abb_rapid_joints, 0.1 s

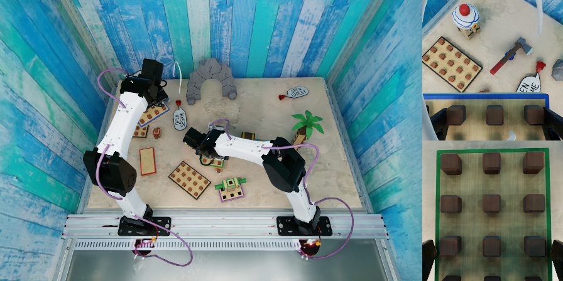R joints 58 121 94 -51 28 66, 306 32 63, 49 -10 -87, -19 -98 0, 90. L joints -12 99 104 -66 -24 -43, 419 284 255, 52 30 -80, 59 -81 8, 77. Camera -152 25 943, 49 2 -87, 0 -100 -2
T_ROB_R: MoveAbsJ [57.9,121.3,93.8,-50.5,28.1,65.9], vmax, fine, tool0;
T_ROB_R: g_MoveTo 90.1;
T_ROB_L: MoveAbsJ [-12.1,99.2,104.3,-65.6,-24.0,-43.3], vmax, fine, tool0;
T_ROB_L: g_MoveTo 77.1;

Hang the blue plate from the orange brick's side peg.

T_ROB_R: g_MoveTo 50.3;
T_ROB_L: g_MoveTo 36.5;
